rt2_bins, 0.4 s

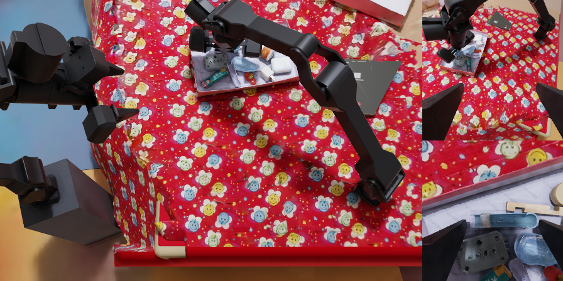R 391 -56 53, 40 -5 -91, -14 -99 0, 85. L 110 140 327, 28 -70 -65, -93 -38 1, 86. Camera -217 -28 934, 35 2 -94, 0 -100 -2

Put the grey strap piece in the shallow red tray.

0 122 122 188 139 114 128 2 128 128 128 128 128 128 0
